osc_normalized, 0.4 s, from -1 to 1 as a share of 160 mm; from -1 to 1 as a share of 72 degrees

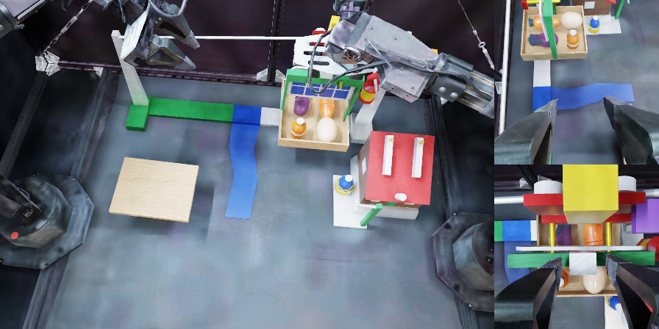R 267 -96 266, 50 1 -86, 1 -100 -1, 38. L 229 150 317, 0 -76 -65, -100 -1 1, 41. Camera -230 25 838, 44 2 -90, 9 -100 2

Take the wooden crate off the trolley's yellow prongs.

[0.003, 0.000, -0.004, 0.000, 0.000, 0.000, -0.20, 0.000, 0.000, 0.000, 0.000, 0.000, 0.000, -0.30]
